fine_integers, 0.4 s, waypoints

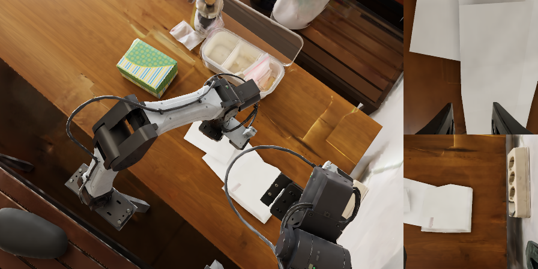R 277 -176 309, 43 0 -90, 1 -100 1, 98. L 356 83 44, -3 -1 -100, -100 -7 3, 33. Camera 125 -40 972, 20 15 -97, 61 -79 0
27685,-17604,30925,30600,174,6900,9820,35554,8321,4390,22785,-21252,-277,3262

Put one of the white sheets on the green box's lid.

27684,-17605,30927,30599,175,6901,9820,36228,6706,3371,22816,-21540,-161,4609
